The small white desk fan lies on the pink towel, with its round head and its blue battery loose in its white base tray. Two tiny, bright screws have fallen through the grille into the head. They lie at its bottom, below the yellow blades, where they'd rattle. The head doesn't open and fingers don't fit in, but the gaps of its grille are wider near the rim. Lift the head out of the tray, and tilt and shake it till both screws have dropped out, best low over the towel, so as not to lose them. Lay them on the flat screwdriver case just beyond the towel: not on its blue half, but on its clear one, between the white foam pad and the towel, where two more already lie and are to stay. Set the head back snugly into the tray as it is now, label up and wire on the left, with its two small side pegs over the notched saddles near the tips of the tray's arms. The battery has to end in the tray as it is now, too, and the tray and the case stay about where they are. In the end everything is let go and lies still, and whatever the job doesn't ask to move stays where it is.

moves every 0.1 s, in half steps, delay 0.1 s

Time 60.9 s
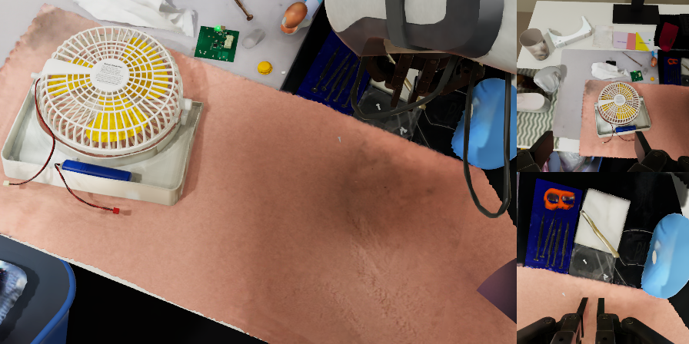C561 R548695378500600500597500478016e557566277 L442618363516587547595500468088e410576214

R467522497500472500500
R457528495500460500500
R450532494500454500500
R463526496500464502500
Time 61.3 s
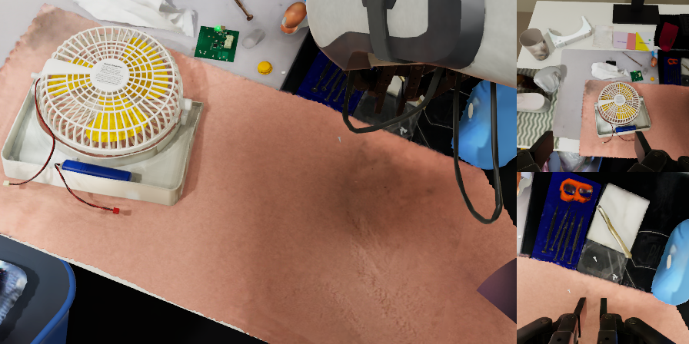C561 R542698378501600500600499493019e556567278 L442618363516587547595500468088e410576214

R467524497500466502500
R473522496500468502500
R475520496500470500500
R481516497498476500500
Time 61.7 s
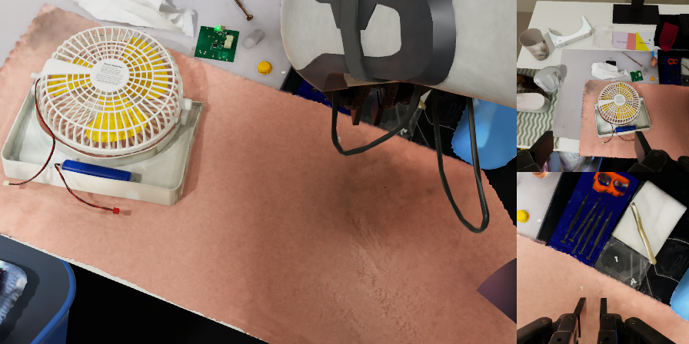C561 R538702377501600500600499508019e555568279 L442618363516587547595500468088e410576214

R484516499498480502500
R486516500498482502500
R486516502500484502500
R487518504500484502500
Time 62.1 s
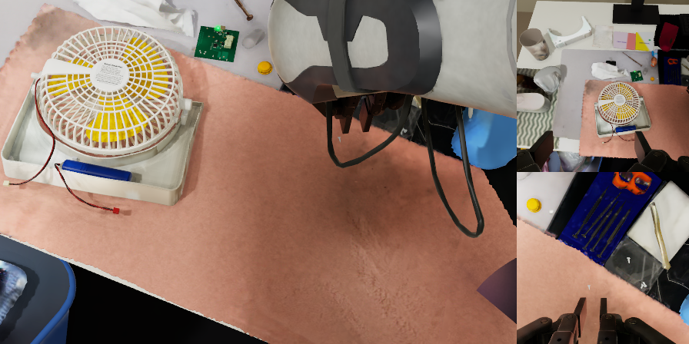C561 R535704376501600500599499516019e554569280 L442618363516587547595500468088e410576214

R490514504500488502500
R492514503498490502500
R494514503498490502500
R497510505498492502500
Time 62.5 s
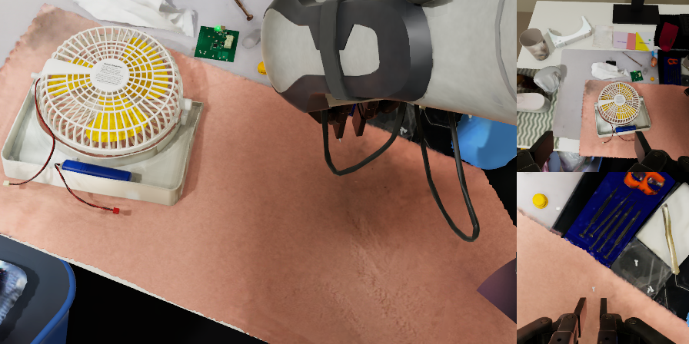C561 R534706375501600500598499520019e554570280 L442618363516587547595500468088e410576214

R497508507500494502500
R497504509
R499504506
R499502506
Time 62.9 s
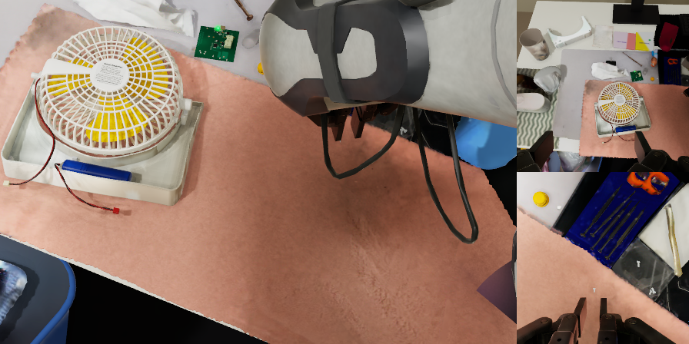C561 R534706376501600500598499521019e553570281 L442618363516587547595500468088e410576214

R499502504
R499502506
R499502506
R501502506
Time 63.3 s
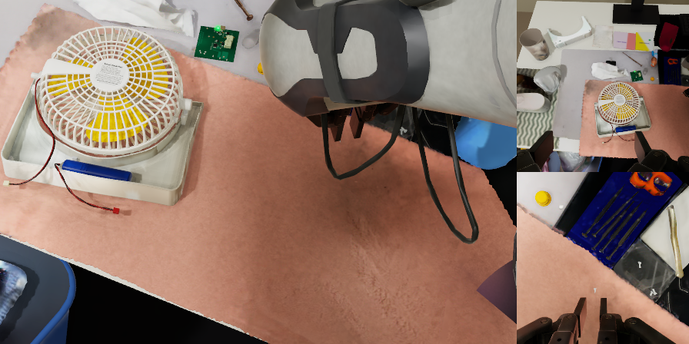C561 R534707376501600500598499522019e554570281 L442618363516587547595500468088e410576214

R501502504
hold
hold
hold
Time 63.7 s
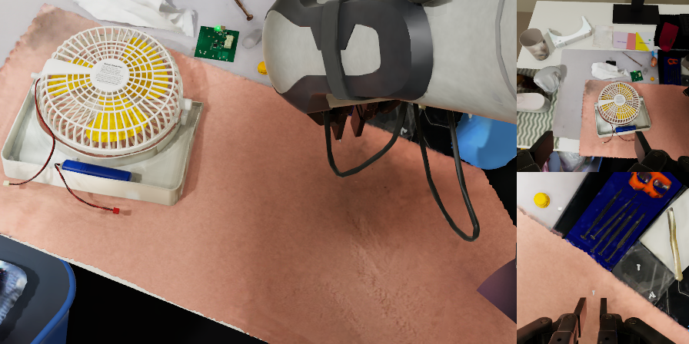C561 R534707376500600500597500522019e554571282 L442618363516587547595500468088e410576214

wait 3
R498502500
R498508502
R497518505
R495528507
R495534509
R496536511
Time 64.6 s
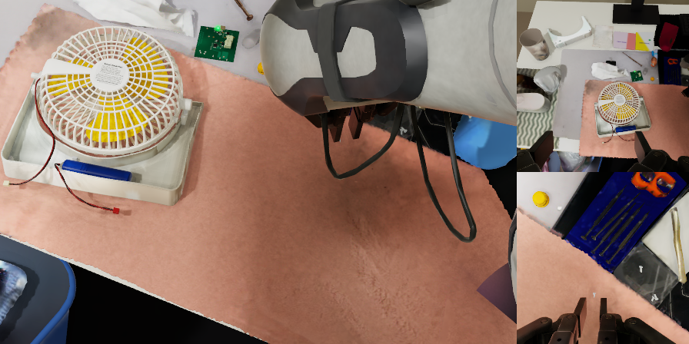C561 R534709376500600500597500523019e554572283 L442618363516587547595500468088e410576214

R496530511
R497522509
R497516507
R499510504
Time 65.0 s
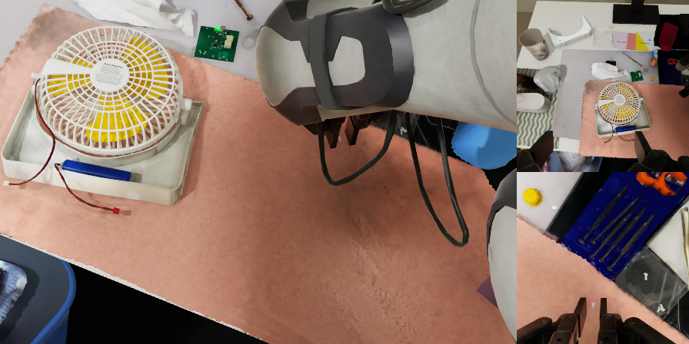C561 R533714377501600500597499523019e553575285 L442618363516587547595500468088e410576214

R498506502
R498508502
R498508502
R498508502
R498508502
R498508502
R498508500
R498508500
R498506500498502500482
R498506500498502500482
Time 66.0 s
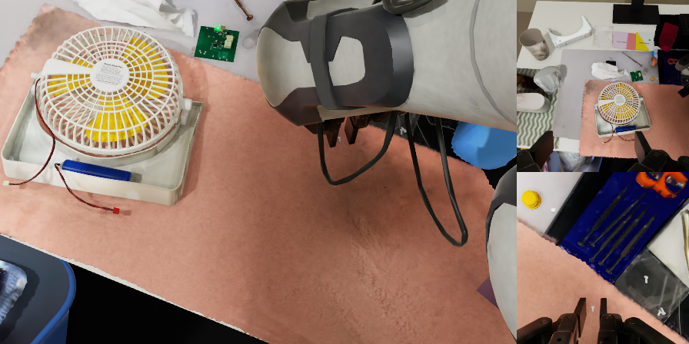C561 R533714378500600500597500523018e553575285 L442618363516587547595500468088e410576214

R498506498498502500483
R499506496
R501506496
R501506496
R501506496
R501506496
R501506496
R501506496
R501502496
R501498496
R501488496
R501476496
R501466496
R501454496
R501450494
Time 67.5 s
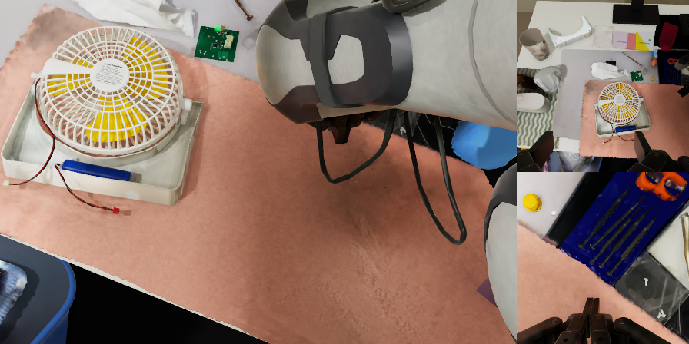C561 R533714379500600501597500523003e553575286 L442618363516587547595500468088e410576214

R501450492
R502454488
R502458486
R504460485
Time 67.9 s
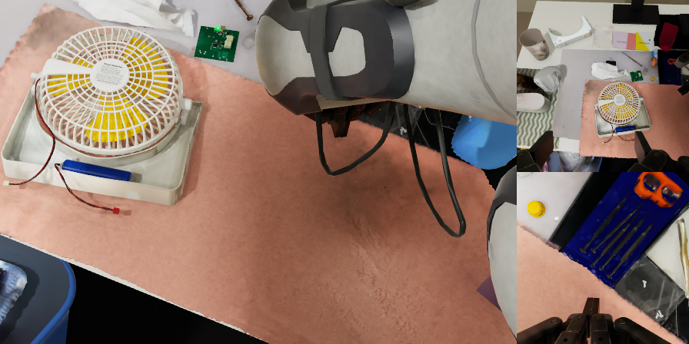C561 R533712380500600501597500523003e553575285 L442618363516587547595500468088e410576214

R504462485
R504462485
R504466487
R504476489
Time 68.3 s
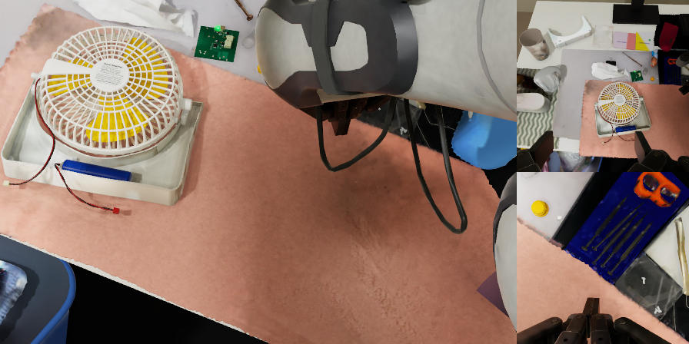C561 R533709379500600500597500523003e553574284 L442618363516587547595500468088e410576214

R504490489
R504502489
R503508491
R502508498
